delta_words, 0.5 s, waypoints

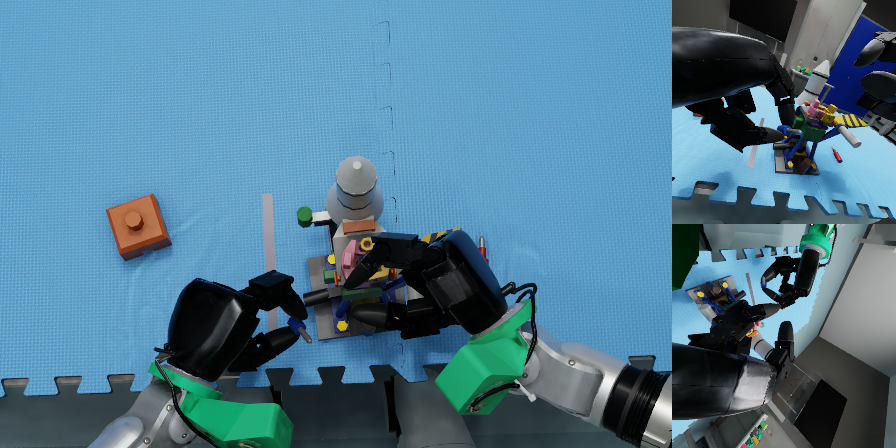R 18 824 184, -94 32 -9, -27 -57 78, 19, tips -2 69 133, -2 96 131, -43 38 56. L -43 925 178, 62 74 26, -32 54 -78, 11, tips 11 -78 130, 11 -92 130, -37 -38 67. Camera 1040, 0 96 29, 100 0 0

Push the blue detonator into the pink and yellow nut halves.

R left 4 down 2 near 6 tipaway 1 ccw 1 tipright 1 open 8t500500500i500500500m500500500 L right 13 up 30 away 6 ccw 1 tipright 25 close 11i500500500m500500500
